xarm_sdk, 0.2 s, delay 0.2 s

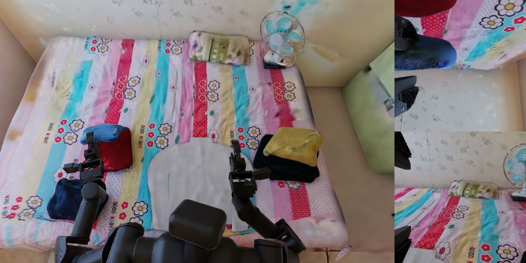R 497 -131 321, 93 16 -34, -34 -6 -94, 82. L 521 600 224, 91 36 -23, 22 6 97, 36. Camera -2 12 1325, 49 3 -87, 9 -100 2
right.set_servo_cartesian([497.3, -130.7, 321.4, -109.9, -0.1, -80.4])
right.set_gripper_position(849)
left.set_servo_cartesian([521.5, 600.3, 223.6, 103.1, -1.4, 111.2])
left.set_gripper_position(372)

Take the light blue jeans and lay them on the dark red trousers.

right.set_servo_cartesian([497.3, -130.6, 321.6, -109.9, -0.1, -80.4])
right.set_gripper_position(850)
left.set_servo_cartesian([506.5, 597.4, 188.6, 104.1, -1.2, 111.6])
left.set_gripper_position(0)
